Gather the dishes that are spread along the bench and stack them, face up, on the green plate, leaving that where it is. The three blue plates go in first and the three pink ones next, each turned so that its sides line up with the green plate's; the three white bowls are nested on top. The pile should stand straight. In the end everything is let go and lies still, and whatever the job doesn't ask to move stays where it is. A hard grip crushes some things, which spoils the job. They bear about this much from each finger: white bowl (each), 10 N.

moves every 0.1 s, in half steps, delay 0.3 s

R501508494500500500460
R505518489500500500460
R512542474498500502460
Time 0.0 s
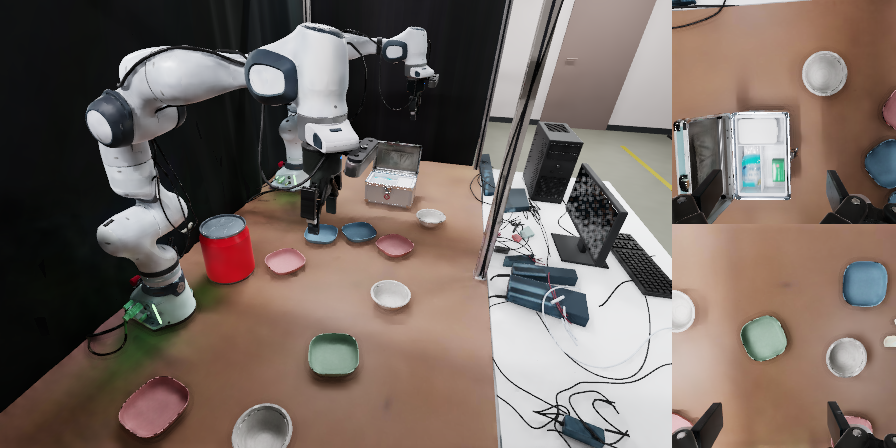C530 R489595409499600499464498407088e384549458 L587603653509600500463503407087e474551705

R517560463496500501460
R523584446493500503460
R525596436491502502470
R526606430491502502480
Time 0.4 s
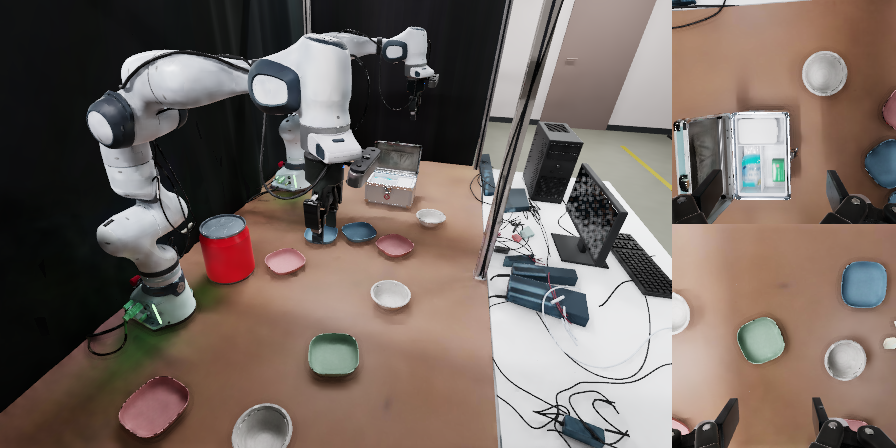C530 R491602405498600497464497407055e386550457 L587603653509600500463503407087e474551705

R528606432489500502490
R526604432487500503500
R528604432487502505500
R530606431487502505500
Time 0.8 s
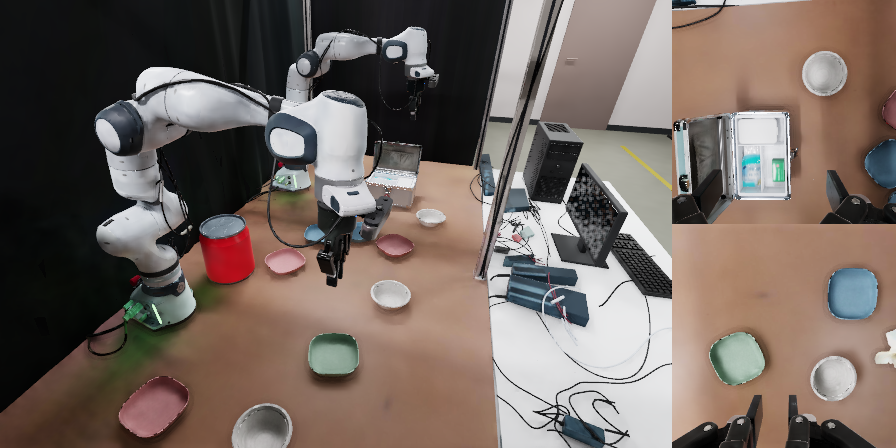C530 R496624391496600492463491408025e393554452 L587603653509600500463503407087e474551705

R530606429487502505500
R530604429487502505500
R528604430487502505500
R530604431487502503500
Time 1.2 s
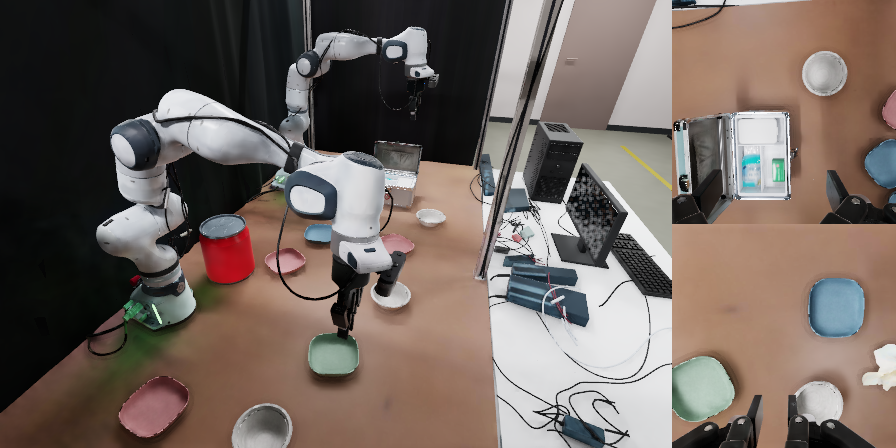C530 R501647377492598482463481409025e403561446 L587603653509600500463503407087e474551705

R530604431487502503500
R530602433489502504500
R530604433489502504500
R525592442491502504500
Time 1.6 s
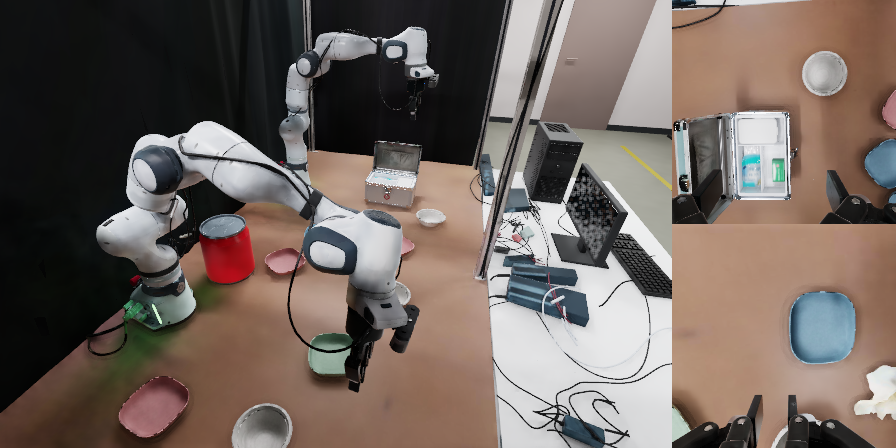C530 R507670363488596474462472412025e414574439 L587603653509600500463503407087e474551705

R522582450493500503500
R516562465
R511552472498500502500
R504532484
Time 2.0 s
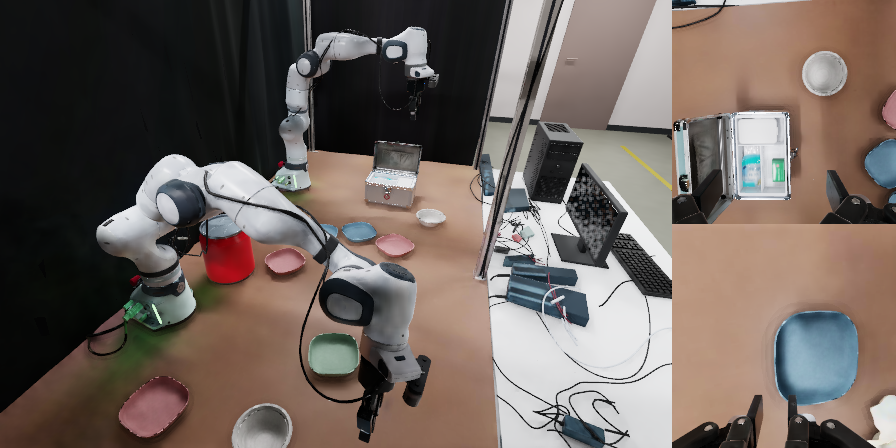C530 R511691352485594469462465414025e423589433 L587603653509600500463503407087e474551705

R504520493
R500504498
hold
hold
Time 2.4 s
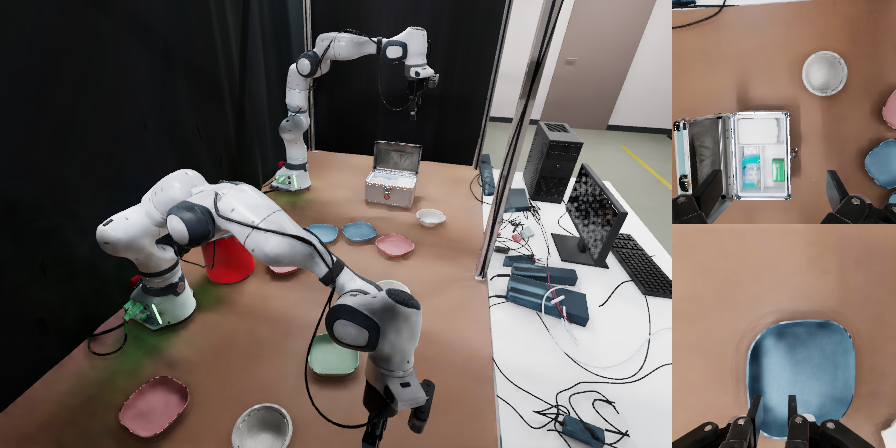C530 R513699348485594468462465414025e426598431 L587603653509600500463503407087e474551705

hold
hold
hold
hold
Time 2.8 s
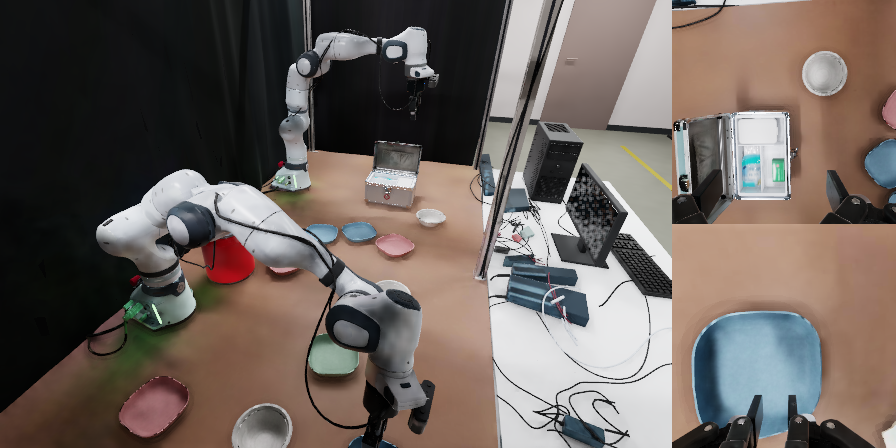C530 R513699348485593468462464414025e427598431 L587603653509600500463503407087e474551705

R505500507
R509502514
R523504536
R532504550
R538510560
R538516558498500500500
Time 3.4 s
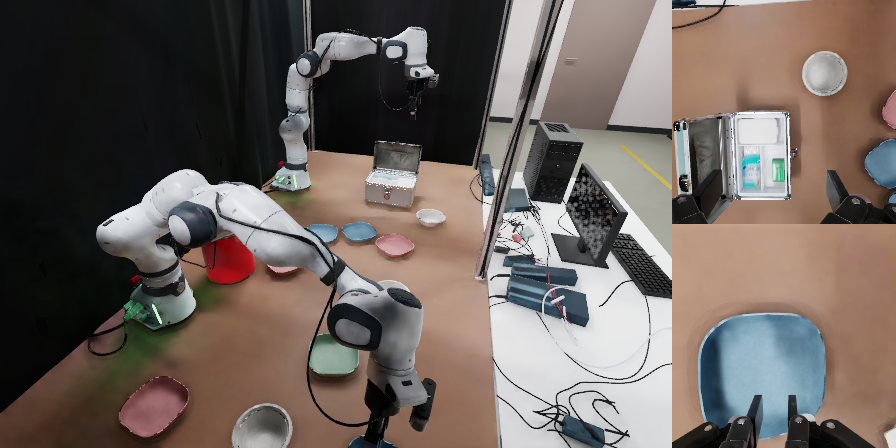C530 R516700352485593468462464414025e428599433 L587603653509600500463503407087e474551705

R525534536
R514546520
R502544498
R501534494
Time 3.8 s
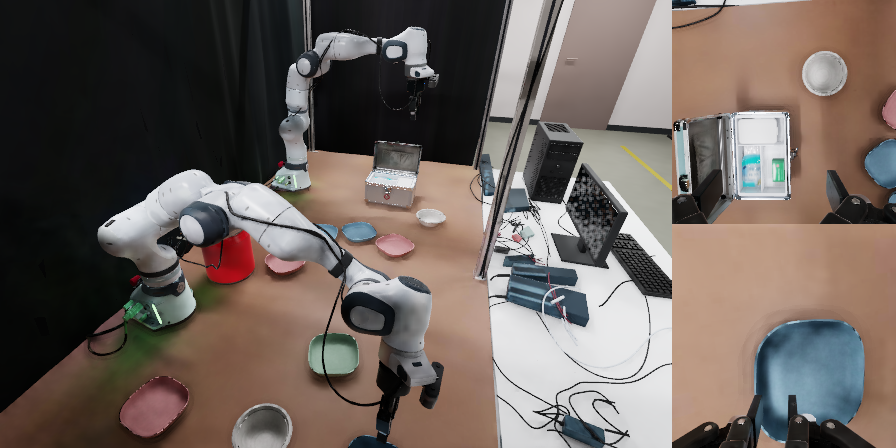C530 R522703363485593467463464415025e431601436 L587603653509600500463503407087e474551705

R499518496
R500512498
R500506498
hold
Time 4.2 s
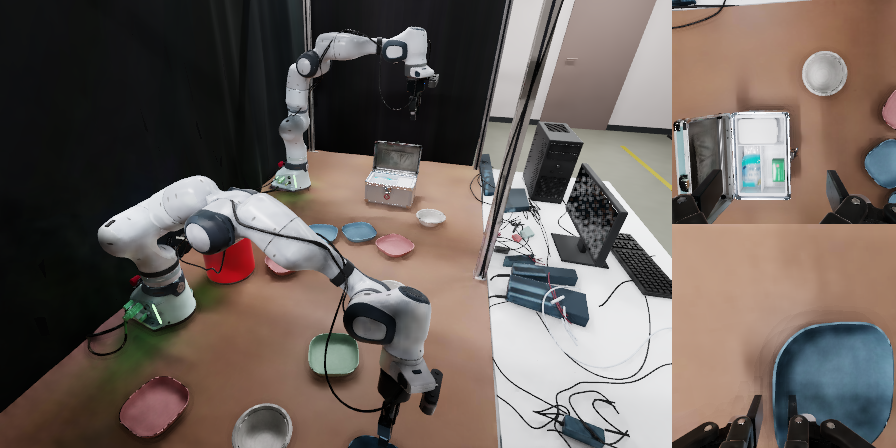C530 R522711362485593467462464415025e432606436 L587603653509600500463503407087e474551705

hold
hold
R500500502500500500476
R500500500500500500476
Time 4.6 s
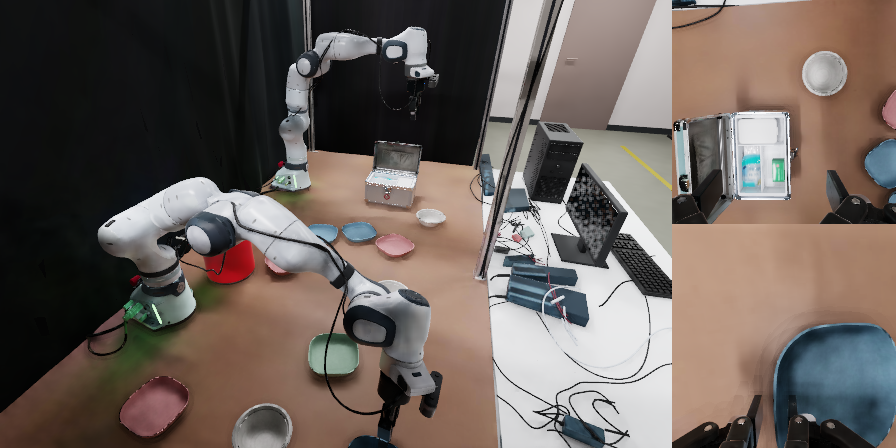C530 R523712362485593467462464415025e432607436 L587603653509600500463503407087e474551705

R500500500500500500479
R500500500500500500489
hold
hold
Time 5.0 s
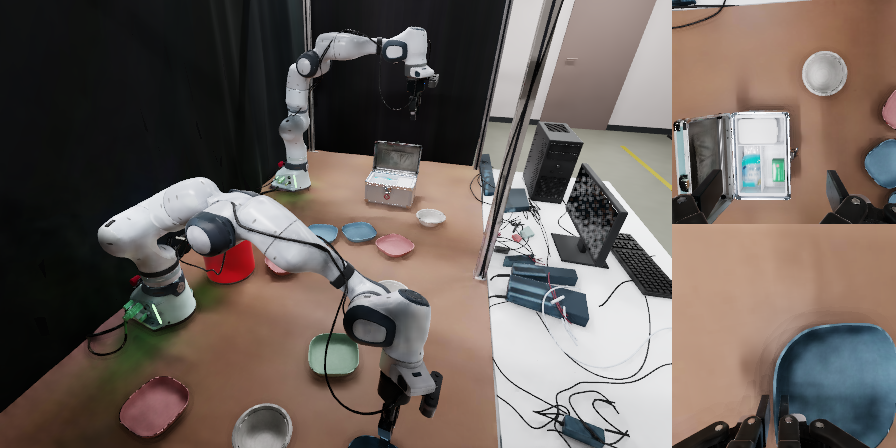C530 R523712362485593467462464415002e432607436 L587603653509600500463503407087e474551705

R500488500
R500474500
R498444502
R497424503
R497436503
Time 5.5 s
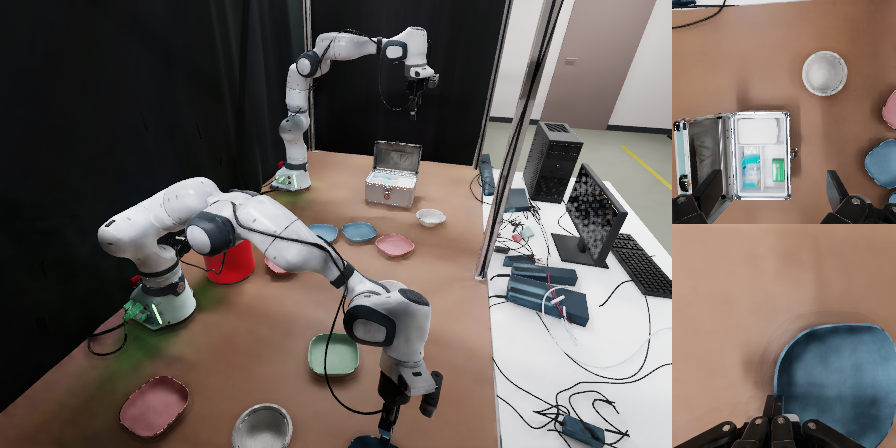C530 R523710362486593466462463415002e432605436 L587603653509600500463503407087e474551705

R497460503
R498492502
hold
hold
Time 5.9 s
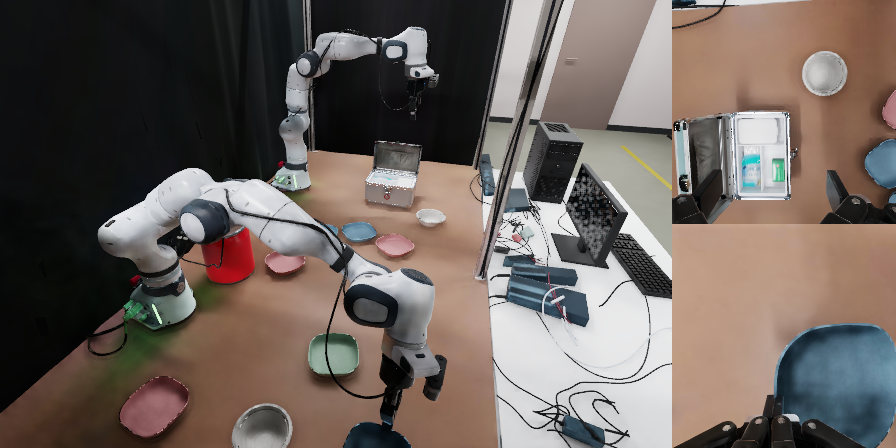C530 R523697362485593466462463415002e430599437 L587603653509600500463503407087e474551705

hold
R495498513
R490496526502498500498
R480494559500494500498
R473494582500492498498
R461492610498486500498
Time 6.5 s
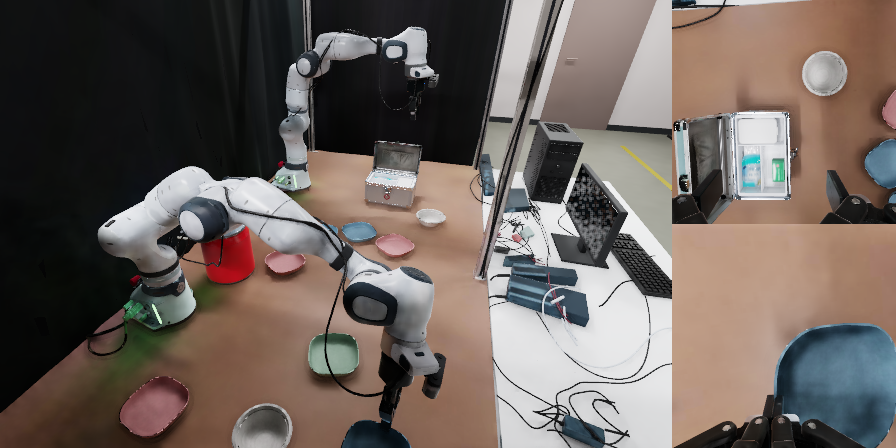C530 R522696364485593467463464414002e429594439 L587603653509600500463503407087e474551705

R454490621498482500498
R452490629498480500498
R453492627498478498498
R454492623498478498498
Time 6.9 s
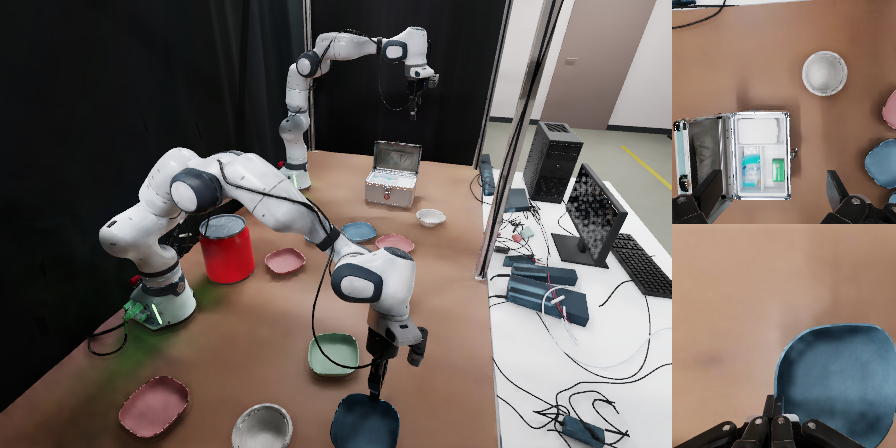C530 R515695385488593466472464411002e423580447 L587603653509600500463503407087e474551705

R454492623500478498498
R456492621500480500498
R459492620498482500498
R464496603498486500498
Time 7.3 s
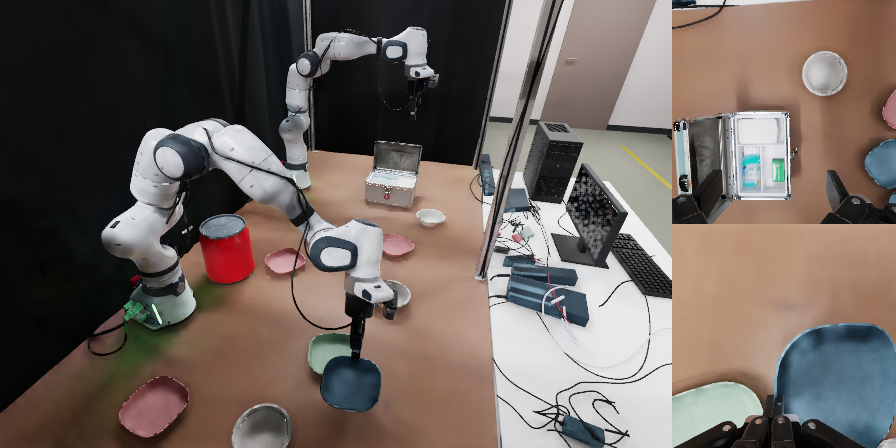C530 R505693412494593465487464408002e413565457 L587603653509600500463503407087e474551705

R468498589498490498498
R478502561500494498498
R483504549500496498498
R492506527
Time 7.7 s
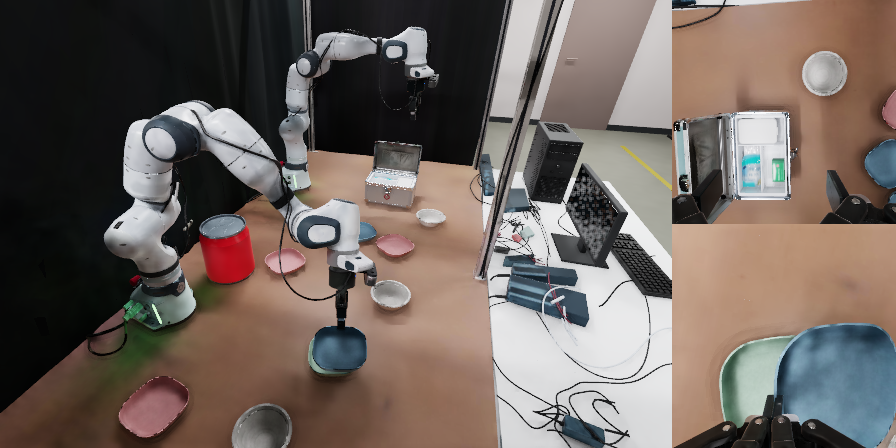C530 R498692435498593464497464407002e405558463 L587603653509600500463503407087e474551705

R497508512
R502506500
R504504499
R504502499
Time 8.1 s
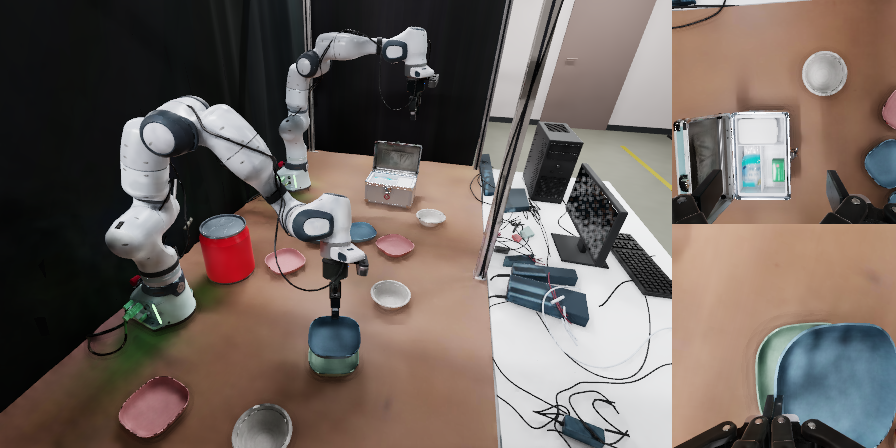C530 R495693442499593464499464407002e403557465 L587603653509600500463503407087e474551705

R504500499
R504500499
hold
hold
hold
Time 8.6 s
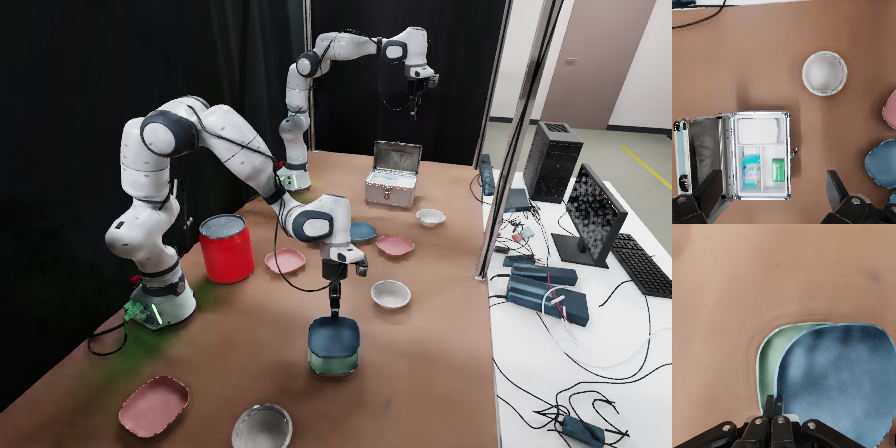C530 R495693442500593464498464407002e403557465 L587603653509600500463503407087e474551705

hold
R500510500
R498518500500498500498
R496538501
R494548501498496500498
R496550501
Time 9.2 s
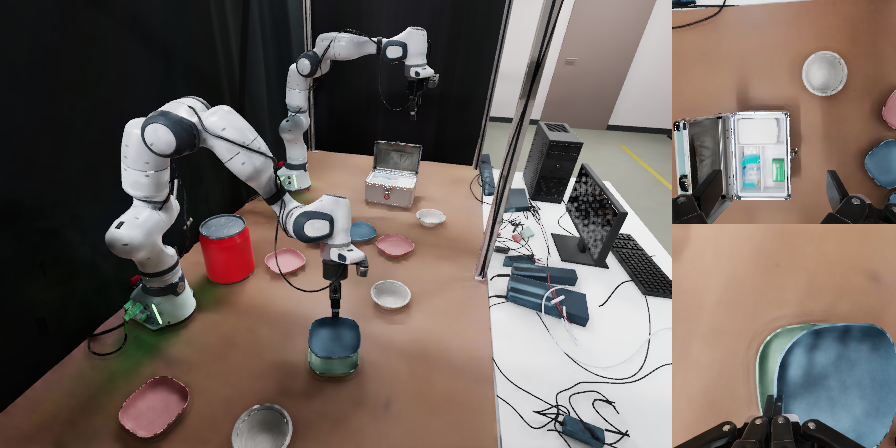C530 R495695442500593464499464407002e404558465 L587603653509600500463503407087e474551705

R500542502
R502528500
R502524500
R502516500
